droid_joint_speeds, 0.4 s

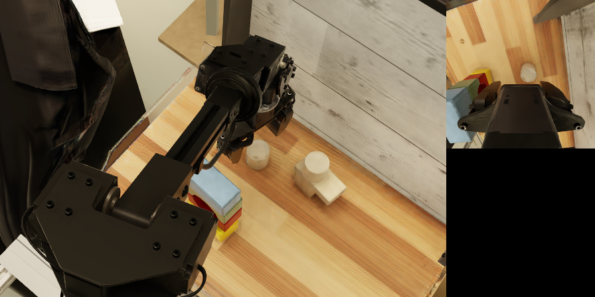R joints 17 18 11 4 62 -61, 327 86 84, -4 0 -100, 97 -26 -4, 51. Camera 58 -83 770, 32 25 -91, 62 -78 0

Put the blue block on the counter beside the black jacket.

[0.10, -0.61, 0.29, -0.02, 0.29, -0.17, 0.00]
